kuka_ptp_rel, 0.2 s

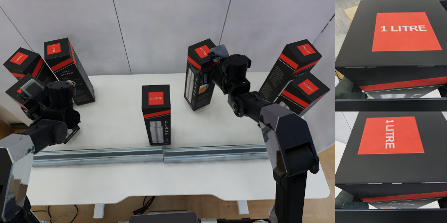R joints 16 126 -86 -22 10 -2, 561 -146 274, 87 41 -28, 43 -90 0, 84. L joints -9 109 -63 -14 59 -28, 427 410 278, 55 79 -27, 82 -58 -2, 87. Camera 21 -11 891, 49 0 -87, -3 -100 -1

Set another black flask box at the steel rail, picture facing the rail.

R: PTP_REL {A1 -1.53, A2 -2.03, A3 3.58, A4 -0.85, A5 8.97, A6 -2.97}
R: GRIP(76.9)
L: PTP_REL {A1 -3.61, A2 -2.30, A3 4.12, A4 -4.08, A5 -2.57, A6 2.38}
L: GRIP(80.0)
